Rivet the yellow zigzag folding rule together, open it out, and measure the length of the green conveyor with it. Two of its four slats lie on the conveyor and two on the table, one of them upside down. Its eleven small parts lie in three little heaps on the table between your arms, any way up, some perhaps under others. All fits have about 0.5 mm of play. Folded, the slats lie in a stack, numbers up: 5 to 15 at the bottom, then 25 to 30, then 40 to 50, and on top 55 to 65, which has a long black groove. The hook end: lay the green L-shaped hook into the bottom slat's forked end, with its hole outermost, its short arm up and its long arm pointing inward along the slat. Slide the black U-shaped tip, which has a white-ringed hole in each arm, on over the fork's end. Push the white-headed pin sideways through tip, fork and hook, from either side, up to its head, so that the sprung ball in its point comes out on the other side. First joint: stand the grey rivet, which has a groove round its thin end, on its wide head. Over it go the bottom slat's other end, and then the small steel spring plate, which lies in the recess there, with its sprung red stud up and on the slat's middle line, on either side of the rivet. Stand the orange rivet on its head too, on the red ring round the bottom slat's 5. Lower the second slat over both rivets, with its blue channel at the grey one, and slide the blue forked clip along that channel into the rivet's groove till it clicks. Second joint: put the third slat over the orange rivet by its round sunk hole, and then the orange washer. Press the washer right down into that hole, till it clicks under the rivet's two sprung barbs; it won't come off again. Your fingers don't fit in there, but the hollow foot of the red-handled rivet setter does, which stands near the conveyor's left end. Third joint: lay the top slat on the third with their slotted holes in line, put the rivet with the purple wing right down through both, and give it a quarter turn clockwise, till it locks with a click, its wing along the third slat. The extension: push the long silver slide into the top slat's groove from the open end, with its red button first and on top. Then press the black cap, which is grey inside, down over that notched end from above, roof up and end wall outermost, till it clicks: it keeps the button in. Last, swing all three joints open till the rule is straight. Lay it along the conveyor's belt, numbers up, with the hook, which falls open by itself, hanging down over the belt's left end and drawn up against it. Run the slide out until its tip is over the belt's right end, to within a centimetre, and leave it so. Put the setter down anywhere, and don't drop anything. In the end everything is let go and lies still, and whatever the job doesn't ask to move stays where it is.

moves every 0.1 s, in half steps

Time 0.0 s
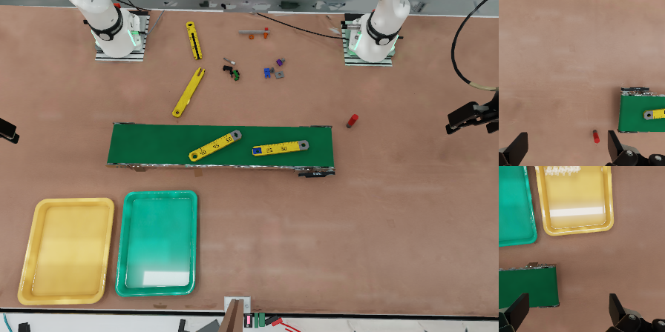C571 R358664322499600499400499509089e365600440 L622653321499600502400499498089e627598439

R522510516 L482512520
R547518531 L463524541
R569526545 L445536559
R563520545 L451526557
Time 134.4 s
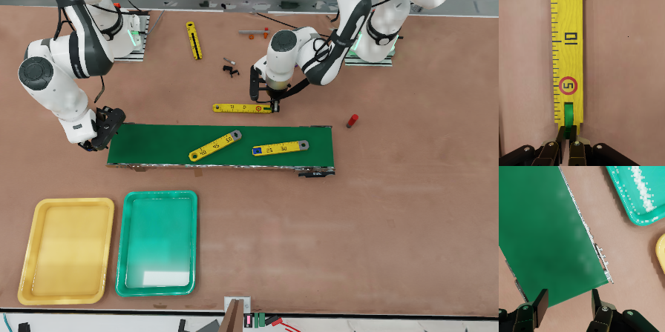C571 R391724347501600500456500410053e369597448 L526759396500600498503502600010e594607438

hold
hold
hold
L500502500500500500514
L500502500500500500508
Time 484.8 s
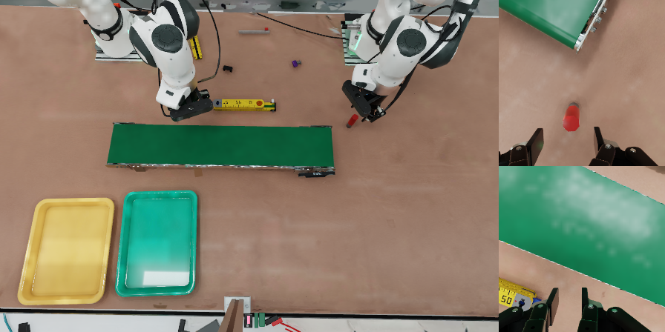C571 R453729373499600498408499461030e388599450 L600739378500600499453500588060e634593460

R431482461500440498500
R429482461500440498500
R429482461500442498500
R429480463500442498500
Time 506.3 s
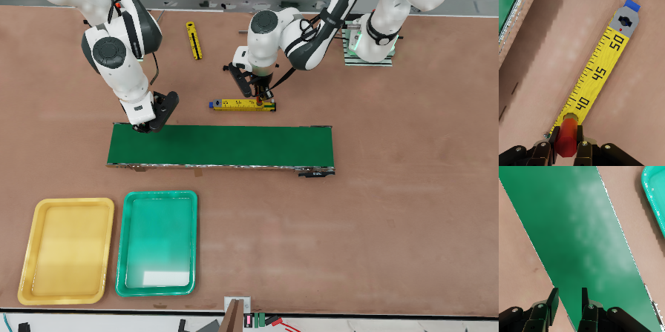C571 R427724360502600500456500410030e377597450 L512744399500600500453500588023e594605445

L500508500
L500508500
L500508500
L500508500
L500508500
L500508500
L500508500
L500508500
L502508500
L502490500
L502472500
L514440498
L528406493
L558376491
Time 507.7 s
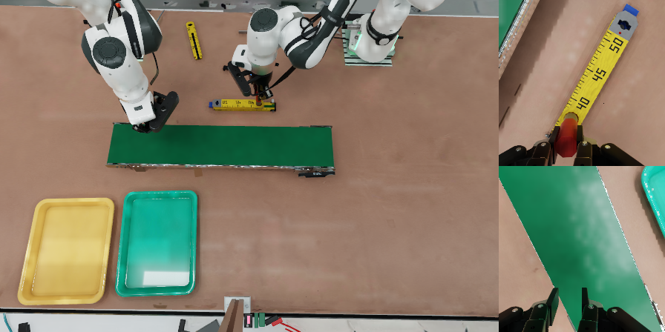C571 R427724360502600500456500410030e377597450 L512741398500600499452501588023e596604446

L586354486
L582382491
L598416494
L610452500
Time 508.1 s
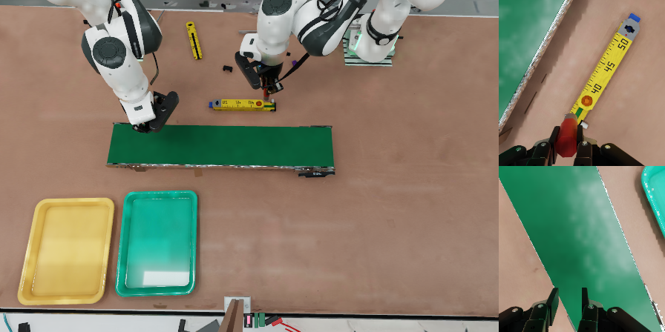C571 R427724360502600500456500410030e377597450 L519726394500600498451501587023e606598451

L624474498
L604480502
L602478500
L604476500
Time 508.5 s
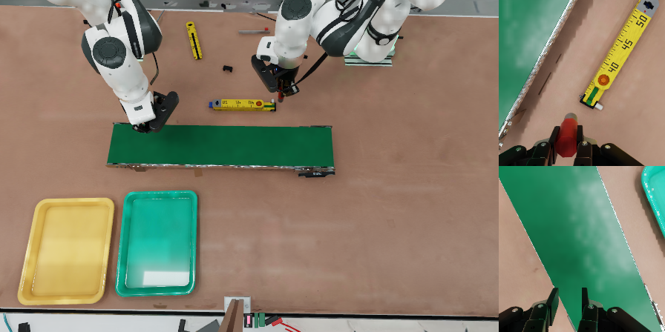C571 R427724360502600500456500410030e377597450 L532726391502600499451501587023e612596453

L612476496500504504490
L598476498500504506490
L602476498500504506490
L604476498500504506490
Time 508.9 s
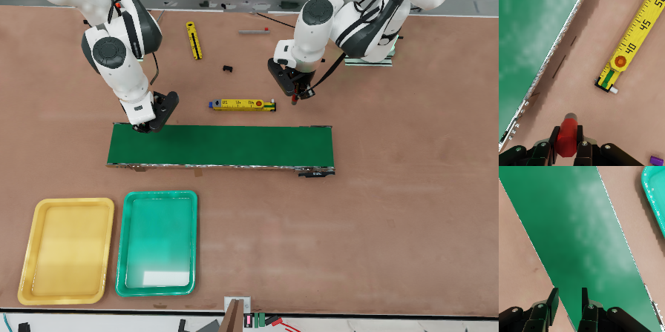C571 R427724360502600500456500410030e377597450 L544726389501600500451501587023e618595456

L612478496500504506490
L596480500498504506490
L598480500498504506490
L602480500498506504490
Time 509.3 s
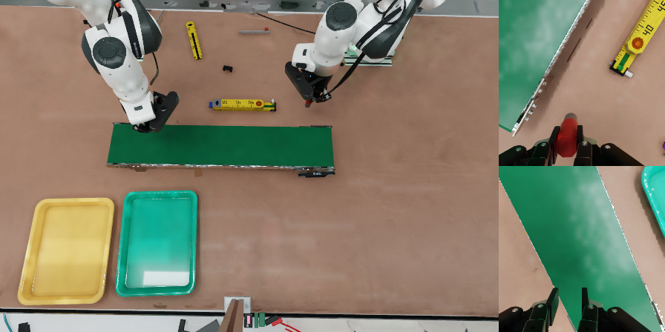C571 R427724360502600500456500410030e377597450 L556726386500600501450499586023e624594459

L610480496498506504490
L596480498496506502490
L600480498496506502490
L604480498496508502490
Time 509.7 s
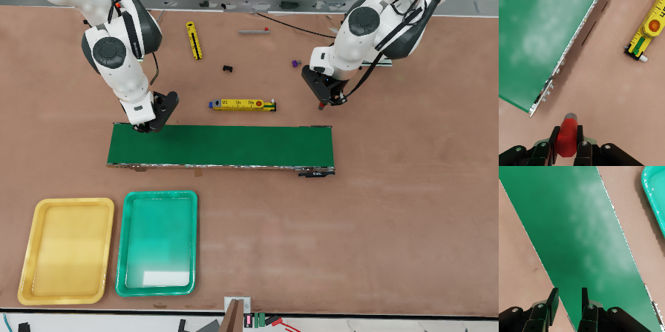C571 R427724360502600500456500410030e377597450 L567725383500600502449498586023e629593461

L612482496496508502490
L598482500496508502490
L598488502496506502490
L598494502496508502490
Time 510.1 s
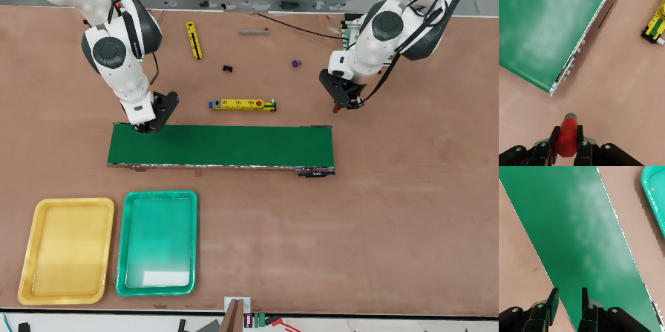C571 R427724360502600500456500410030e377597450 L580725380499600502450498586023e633593464

L604500502496508502490
L594524502496508502490
L580546505496506502490
L566564509496506502490
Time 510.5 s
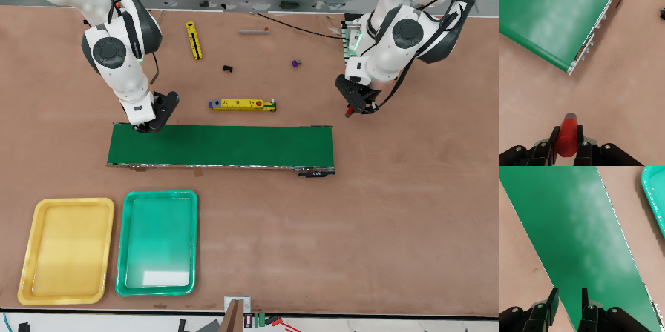C571 R427724360502600500456500410030e377597450 L591730378498600501449498586023e635593464

L548552511498508500490
L540560507498508498490
L532560503500508498490
L530562501500508498490
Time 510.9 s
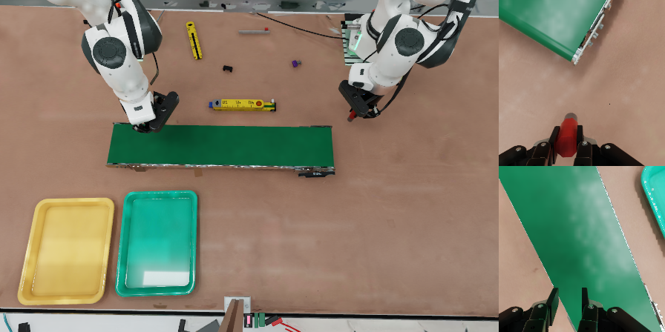C571 R427724360502600500456500410030e377597450 L596738378498600500450499587023e633593459

L528558503500506498490
L520540508
L510532510
L506526512502506504490
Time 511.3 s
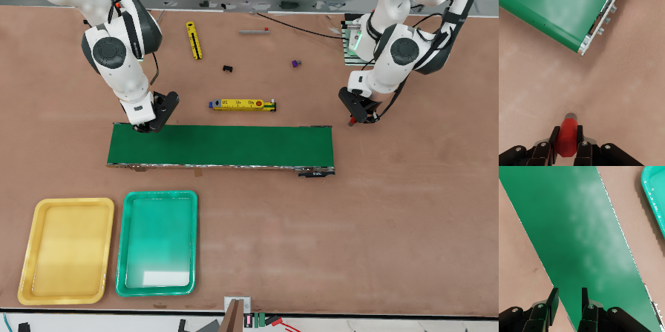C571 R427724360502600500456500410030e377597450 L598745377500600500450500587023e628594453

L504524512502506504490
L502524514502506504490
L502524514
L500520514
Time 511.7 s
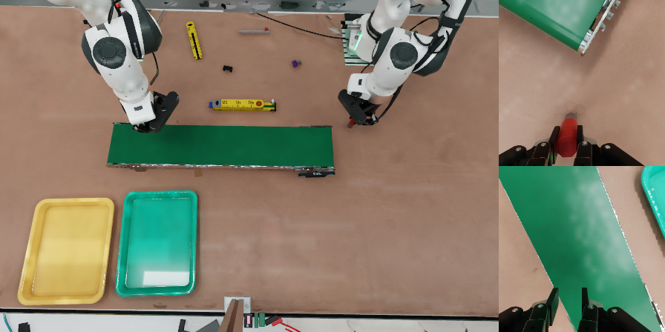C571 R427724360502600500456500410030e377597450 L599747377499600500451500587023e626595451

L502518514
L502516512
L502512512
L502508512
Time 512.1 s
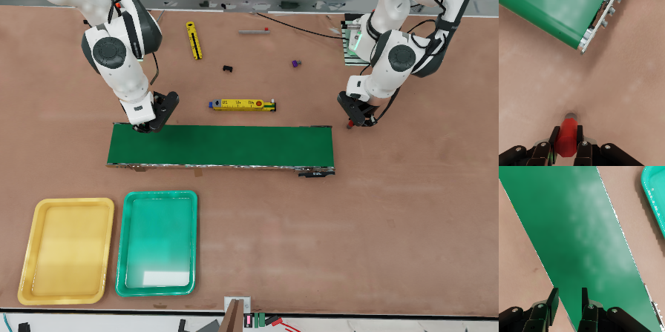C571 R427724360502600500456500410030e377597450 L599750377499600500451500587023e624595449

L500504512
L500502512
L500500512
L500500512
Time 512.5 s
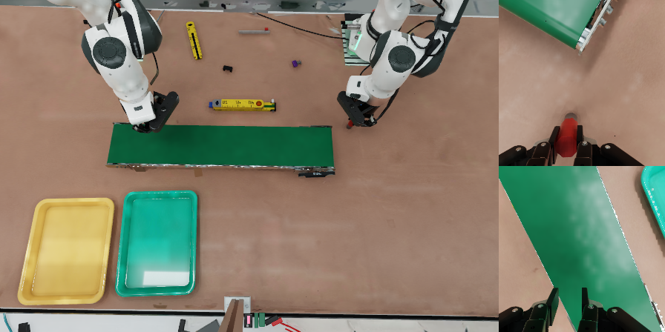C571 R427724360502600500456500410030e377597450 L599751377499600501452499588023e623595448

L500500510
L500498508
L500496506
L500496506
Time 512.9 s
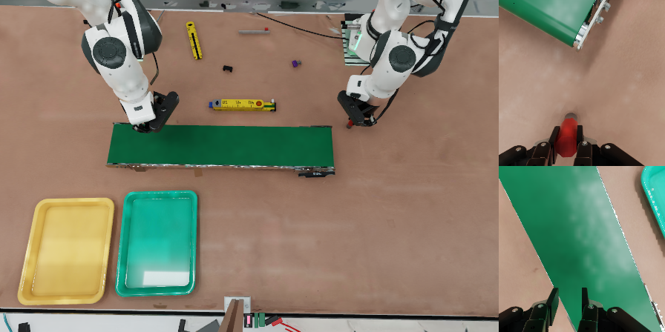C571 R427724360502600500456500410030e377597450 L599751378499600501453499588023e623595448

L500496506
L500496506
L500496506500498500517
L500496506500498500517
L500496506500498500517
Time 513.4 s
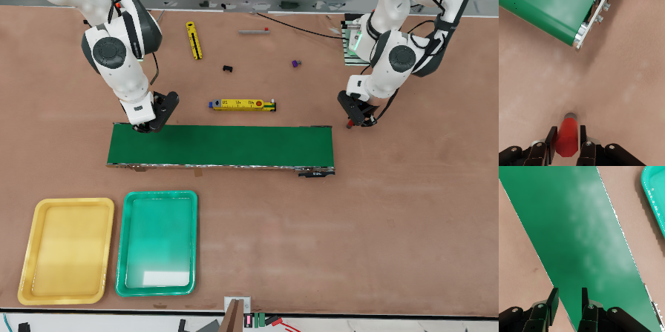C571 R427724360502600500456500410030e377597450 L599751378499600501453499588035e623595448

L500496506498498500510
L498494502
L498492500
L498492498
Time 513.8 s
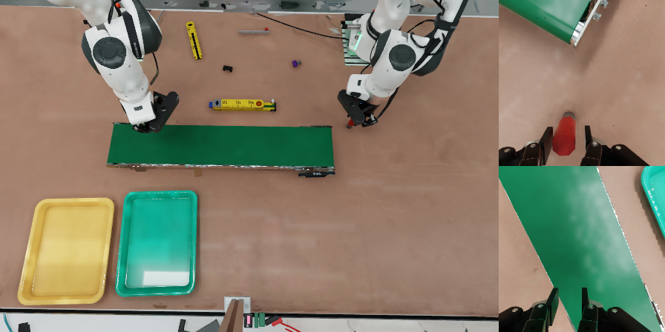C571 R427724360502600500456500410030e377597450 L599751379499600501452499588040e624595449

L498494498
hold
hold
hold
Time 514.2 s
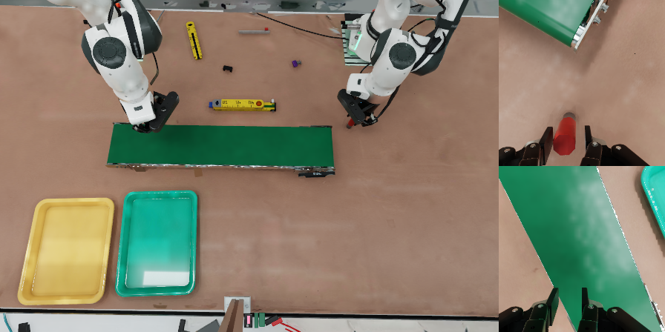C571 R427724360502600500456500410030e377597450 L599750378498600500452500588040e624595449

hold
hold
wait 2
R472500491 L502488500
R444500481 L502474500
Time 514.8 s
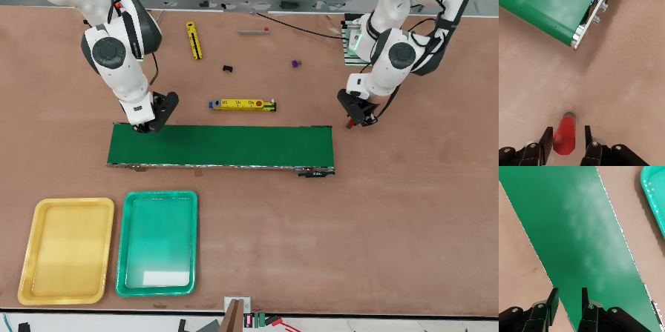C571 R425724359501600500455500411030e377597450 L599750379499600499452500588040e625595450

R418500473 L502460500
R430500479 L502462500
R428498481 L504456498
R426498485500494498500 L506454498
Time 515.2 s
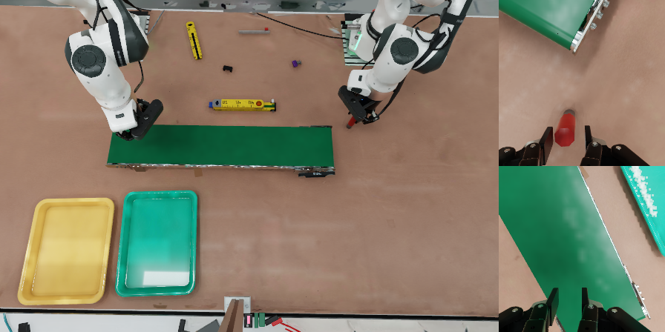C571 R414724354500600499453500412030e375597449 L598745379499600499452500588040e629594454

R418498483500492498500 L506452498
R436498491500492498500 L504462498
R432498491500494496500 L496464502502502500500
R428498491500494496500 L490466506502504500500
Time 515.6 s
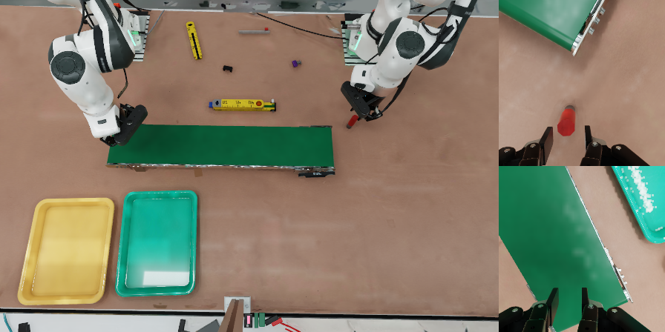C571 R403724350499600499453499412030e374597449 L598740379498600500453499588040e633594459

R418498487500492496500 L486464508502506500500
R436498493500492496500 L490470506
R444498495500492496500 L470478519500510500521
R454498495500494496500 L449486533500518498521
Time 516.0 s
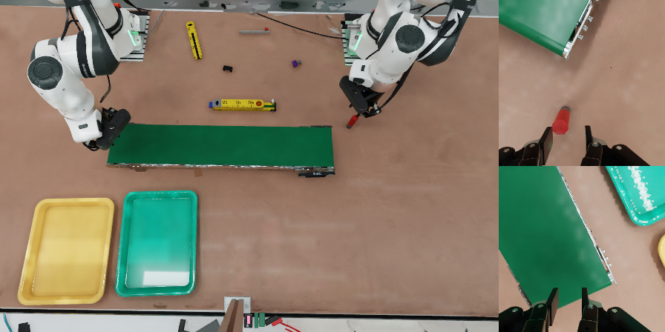C571 R392725347499600500453499412030e372597448 L595737381498600500456499590047e635593462

R452496493500492496500 L429492547500524498519
R462496495498494496500 L437496545500520498507
R470496497498494496500 L435498547502520500500
R478496496498494496500 L433498549502522500500
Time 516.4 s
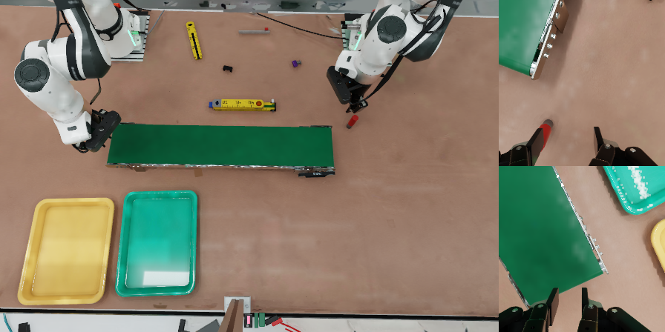C571 R386725346499600500453499412030e371597448 L586737387499600500466500594060e634593464

R482496496498492496500 L423498555502526500500
R486496496498492496500 L433496547502520502500
R490496496498492496500 L431496549502520502500
R496498498498494496500 L427496553502522502500
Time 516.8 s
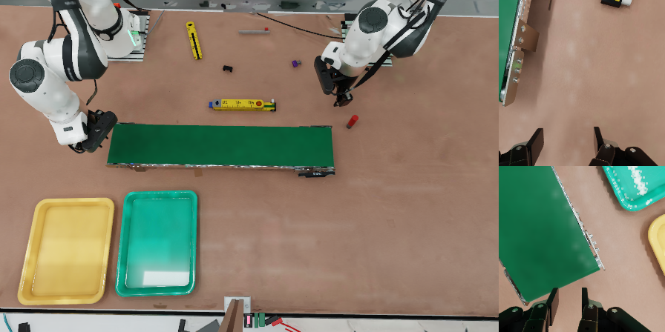C571 R384724346499600500453499412030e371597448 L577737394500600499478501598060e633593464

R498498500498494496500 L417498560502524502500
R500498500498494496500 L429498551502518504500
R500498500498494496500 L425498551504518504500
R500498500498494496500 L423500551504520504500
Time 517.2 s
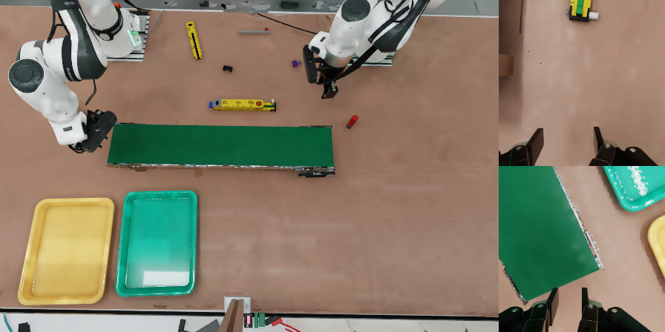C571 R384724346499600500455499411030e370597448 L567737401500600498490502599060e632593465

L413500556504524504500
R504498502 L421500545504520504500
R506500504 L417500544504520504500
R506500506 L411504542504522502500
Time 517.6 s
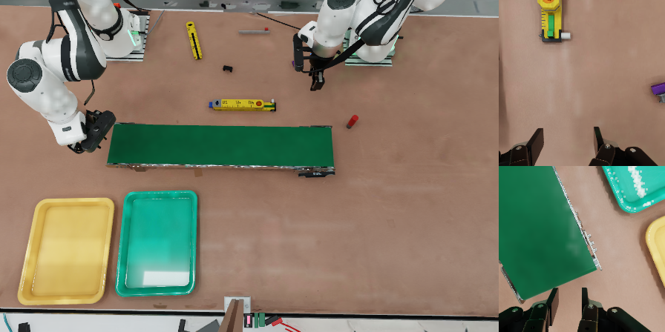C571 R383724345499600499457499410030e370597448 L558736409499600498501502600060e631593465

R506500506 L403506548504524502500
R506500508 L415510540506520500500
R506500508 L411516544506522500500
R504500506 L409520546508524498500
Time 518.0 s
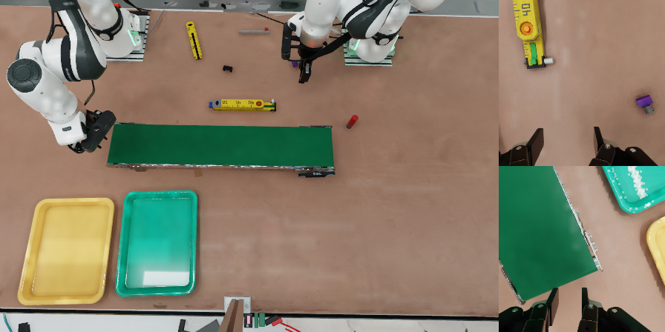C571 R384724345500600499456499410030e370597448 L549734415498600496511504599060e629593465

R504498506 L399522552508526498500
R502498504 L411522544508522498500
L409524546508524498500
L407524548508526496500
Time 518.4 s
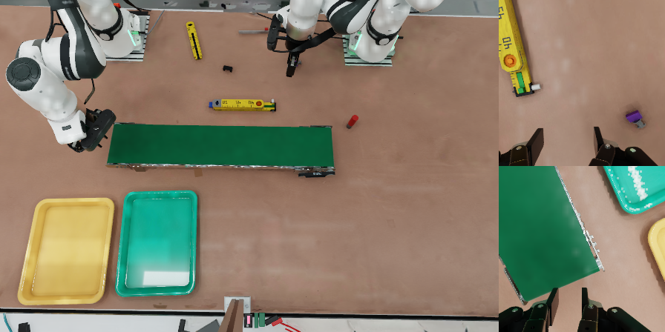C571 R384724346501600499456499410030e370597448 L539734422498600496523504597060e623593464

L399522556508528498500
L413522548508522496500
L411524552508524496500
L409524554510526496500
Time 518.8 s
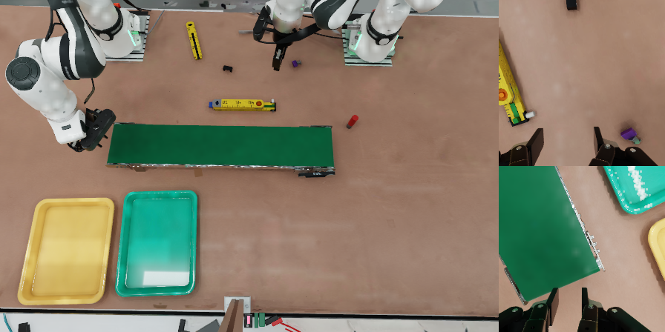C571 R384724346501600499456499410030e370597449 L528734428497600496533505594060e618594463

L401524558508528496500
L415524552508524494500
L413524554508524494500
L411526556508528494500
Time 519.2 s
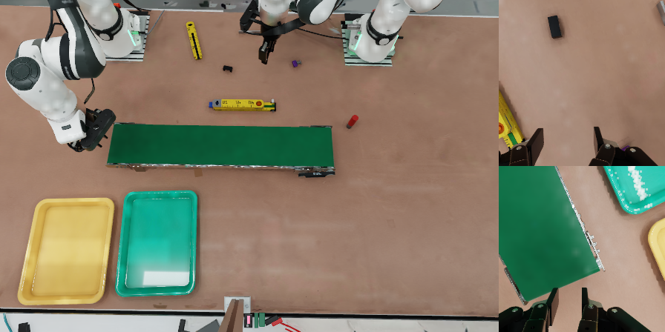C571 R384724346501600499456499410030e370597449 L518734435497600496543505590060e611595462

L403526558508530494500
L417526550508526494500
L413528552506526494500
L411528554506528494500
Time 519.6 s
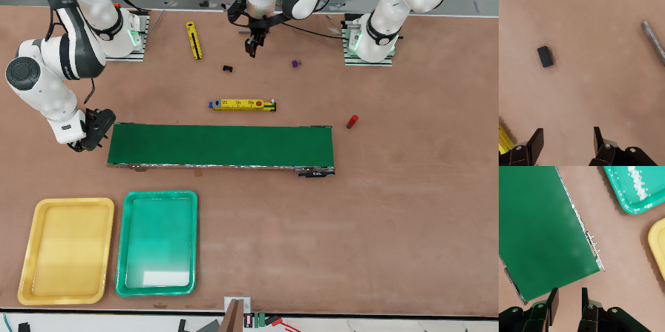C571 R384724346501600499456499410030e370597449 L508734442497600497553504584060e605597461

L403528560504530494500
L417528552504526494500
L413530554506526492500
L411532554506528492500
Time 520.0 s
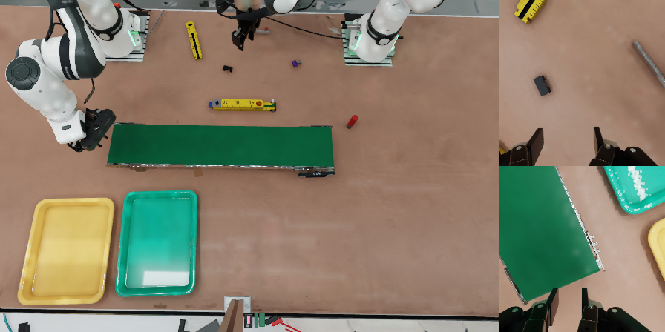C571 R384724346501600499456499410030e370597449 L498734449497600497563504578060e598600460

L403532558504532494500
L415532552504526494500
L413534556504528494500
L411534558506528492500
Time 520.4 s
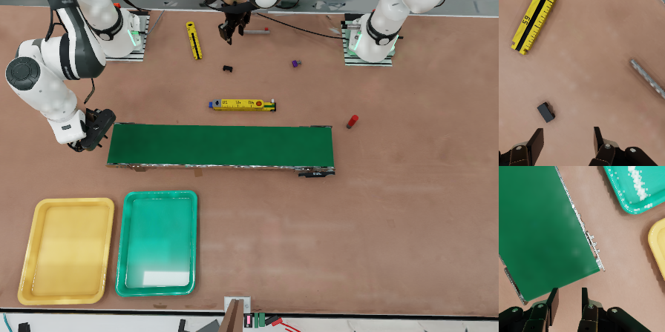C571 R384724346501600499456499410030e370597449 L488734456497600497571504570060e591603460

L403532564506532492500
L415532556506526494500
L413534558504526494500
L411536560504528494500
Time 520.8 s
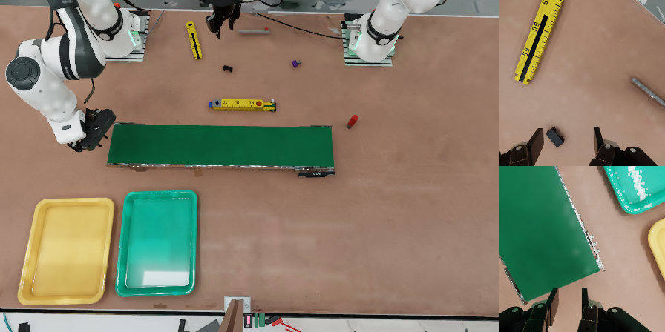C571 R384724346501600499456499410030e370597449 L478733462497600497579504561060e584607460

L405536566504532494500
L417536558506526494500
L415538560506526494500e418574491
L411538560506528492500
